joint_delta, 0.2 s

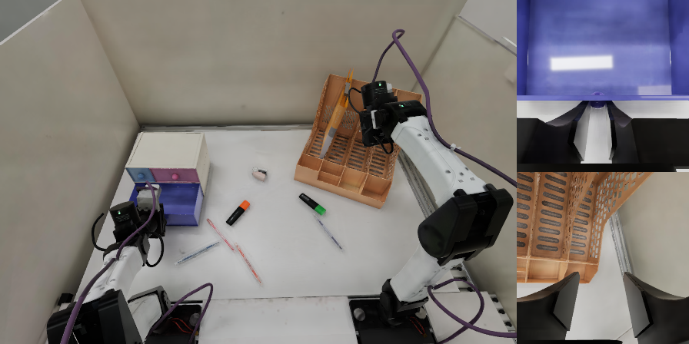R joints 9 98 101 -54 38 1, 415 -343 261, 58 -53 -62, -26 -84 48, 54. L joints 19 59 18 2 17 14, 274 356 53, 80 -3 -59, -5 -100 -1, 20. Camera -124 53 795, 62 -2 -78, -3 -100 0

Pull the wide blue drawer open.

R500500501503504500501 L505502493501507504480
